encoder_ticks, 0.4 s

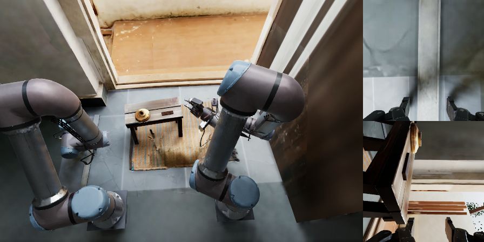R joints 62 -62 136 -75 13 -88, 510 -108 74, 66 75 0, -1 0 100, 49. L joints 98 -48 135 -177 -90 12, 378 474 -169, 0 0 -100, 4 100 0, 59. Camera -153 -41 1055, 49 -3 -87, -6 -100 0
2753,1344,3597,1189,2194,1044,49,3168,1501,3586,37,1030,2181,59

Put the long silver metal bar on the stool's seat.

2753,1344,3597,1189,2194,1043,48,3168,1465,3592,67,1029,2181,13
